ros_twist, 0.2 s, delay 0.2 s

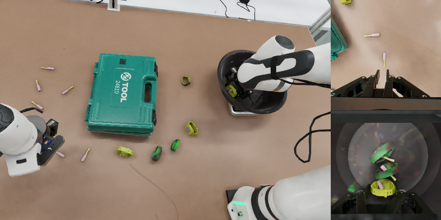R 479 -500 49, -1 0 -100, -90 -45 0, 69. L 223 235 65, 0 0 -100, -86 50 0, 23. Camera -1 -2 851, 42 -20 -89, -6 -98 20

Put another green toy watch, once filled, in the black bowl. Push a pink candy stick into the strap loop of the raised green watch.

right_twist: {linear: {x: 0.001, y: 0.001, z: 0.067}, angular: {x: 0.00, y: 0.00, z: 0.00}}
right_gripper: {position: 0.069}
left_twist: {linear: {x: 0.002, y: 0.001, z: 0.000}, angular: {x: 0.00, y: 0.00, z: 0.00}}
left_gripper: {position: 0.023}
